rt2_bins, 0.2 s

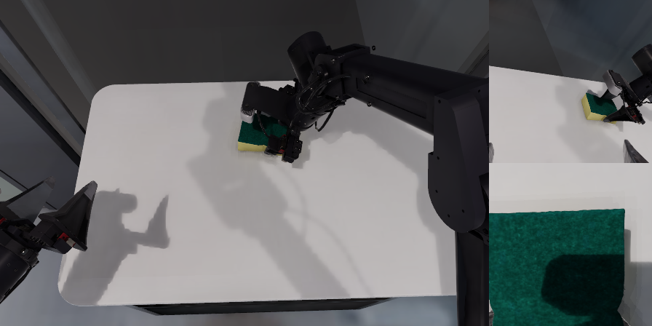R 439 -88 17, 8 40 -91, 97 -22 -1, 62. L 264 207 195, 88 -42 -21, -30 -84 45, 88. Camera 74 -20 641, 44 -1 -90, -3 -100 0

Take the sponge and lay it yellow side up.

0 127 129 144 137 136 120 142 131 120 131 115 137 119 0
